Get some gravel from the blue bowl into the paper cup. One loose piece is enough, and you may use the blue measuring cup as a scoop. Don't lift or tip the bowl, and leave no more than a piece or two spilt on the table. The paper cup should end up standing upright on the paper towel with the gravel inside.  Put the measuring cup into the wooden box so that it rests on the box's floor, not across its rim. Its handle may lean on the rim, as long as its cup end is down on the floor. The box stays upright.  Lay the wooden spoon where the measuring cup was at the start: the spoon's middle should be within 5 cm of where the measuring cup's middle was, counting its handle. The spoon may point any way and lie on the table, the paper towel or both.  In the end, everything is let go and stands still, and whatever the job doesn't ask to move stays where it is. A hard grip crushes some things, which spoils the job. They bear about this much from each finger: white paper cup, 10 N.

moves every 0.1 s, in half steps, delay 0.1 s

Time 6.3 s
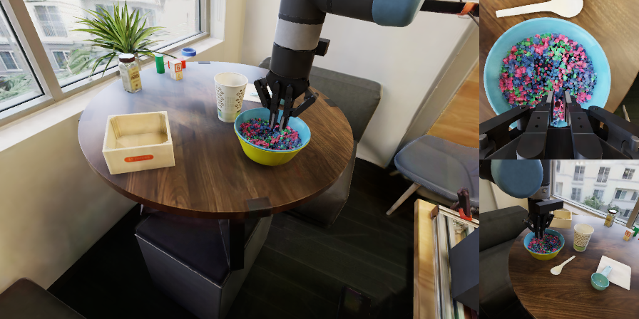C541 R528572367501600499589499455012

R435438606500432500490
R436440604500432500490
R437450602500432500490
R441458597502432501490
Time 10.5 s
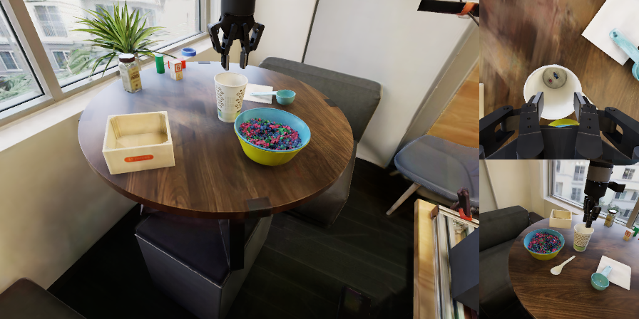C541 R505559410503600498588499547038

R583508595490446492500
R581542590489442489500
R575560583488436487500
R567572571490440487500
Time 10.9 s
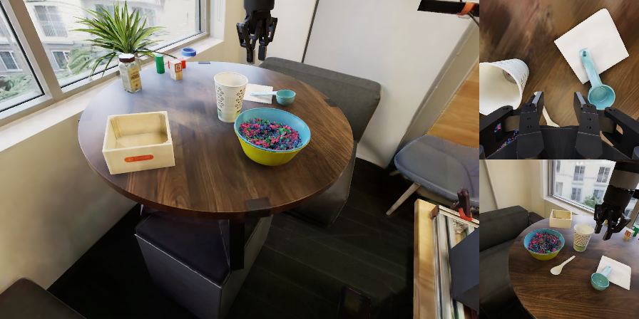C541 R520561426510599494565498576038

R560574566491448490500
R545562550492462493500
R535548537494472493500
R518526520497486497500
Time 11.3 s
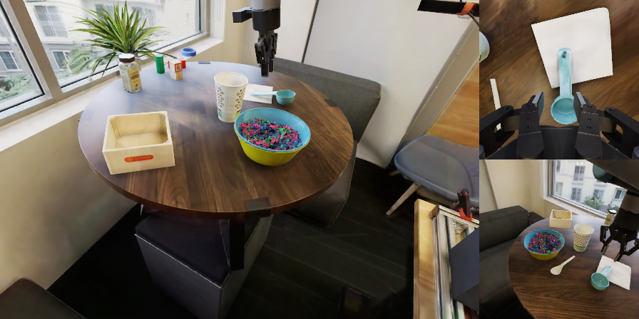C541 R530573437518598493538500592038

R509512510
R503504503
R503504503
R503504503
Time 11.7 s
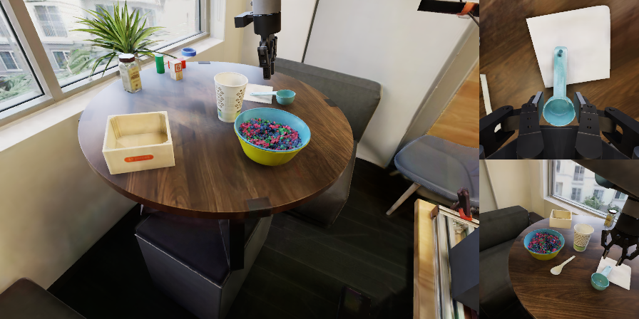C541 R531575438519598493534500594038

hold
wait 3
R504516500
R508532497
R512548496
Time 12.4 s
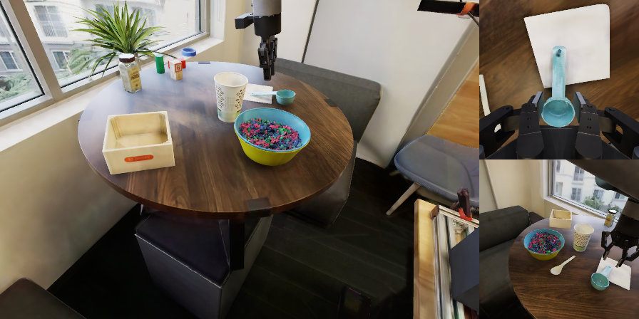C541 R532577439519598493534500594038

R512552496
R512550496
R509544495
R509536495
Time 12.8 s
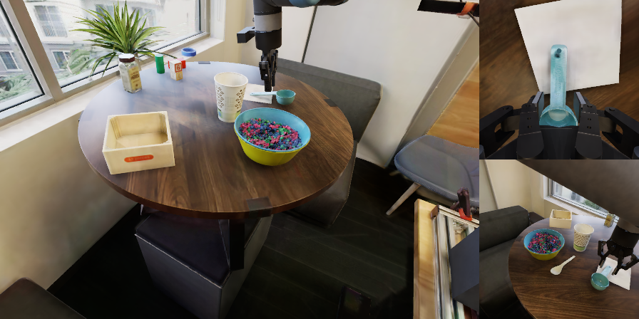C541 R534585438519598493534500594038

R506532496
R505518498
R503508499
hold
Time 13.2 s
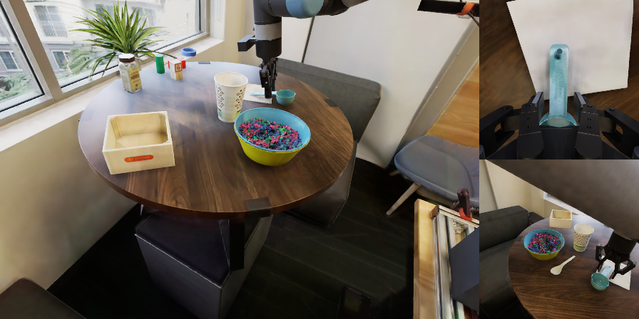C541 R534590438519598493534500594038

hold
hold
R501500498500500500462
R501500498500500500462
R500500500500500500462
